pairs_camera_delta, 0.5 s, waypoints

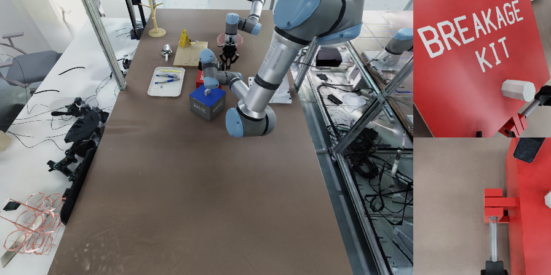R 150 -494 1507, -2 78 63, -99 -9 8, 20. L 93 -394 1402, 31 8 95, 44 -90 -7, 29. Camera 1005, 0 -58 -81

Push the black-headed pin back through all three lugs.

R: position x=-1 y=+6 z=-3 rotation rx=+0.5 ry=+0.0 rz=+0.1 grip=-20 | L: rotation rx=+0.0 ry=+0.3 rz=-0.4 grip=+1
